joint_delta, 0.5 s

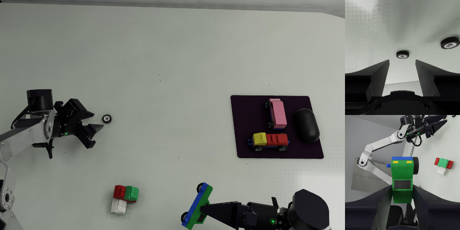R joints 25 57 11 37 -56 -112, 159 -51 212, 13 99 -8, 25 -11 -96, 31. L joints 8 113 59 -6 34 45, 429 254 37, 49 -50 -72, 72 69 1, 46. Camera 23 16 885, 46 2 -89, 5 -100 1

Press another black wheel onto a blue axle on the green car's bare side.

R500500500500500500486 L476542516544487474501
